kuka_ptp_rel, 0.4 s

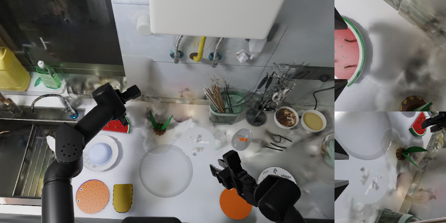R joints 15 -63 -20 -143 -83 64 -13, 369 -231 178, 58 40 -71, 58 -82 0, 32. L joints -88 16 -102 -46 47 59 -47, 605 186 70, 8 -10 -99, -80 -60 0, 74. Camera 52 -26 1252, 45 0 -89, 5 -100 2

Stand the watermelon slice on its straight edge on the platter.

R: GRIP(32.3)
L: PTP_REL {A1 2.12, A2 -2.79, A3 -0.64, A4 5.99, A5 -1.23, A6 -3.30, A7 -1.41}
L: GRIP(73.5)
